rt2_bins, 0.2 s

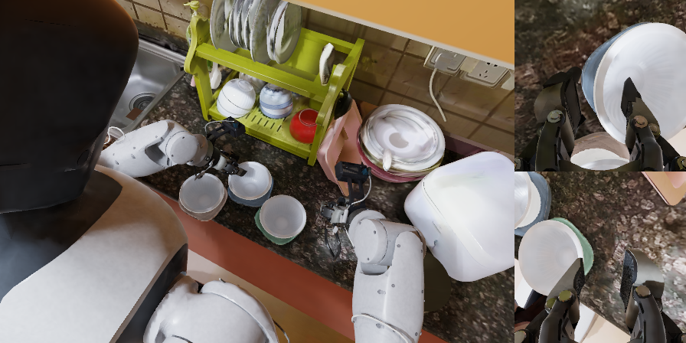R 384 -293 130, 46 49 -74, 48 -84 -26, 35. L 398 -9 56, 44 -39 -81, -29 -92 28, 36. Camera 10 -297 850, 44 25 -86, 50 -87 0

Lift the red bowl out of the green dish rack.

0 128 128 128 128 128 128 179 135 125 147 127 119 123 158
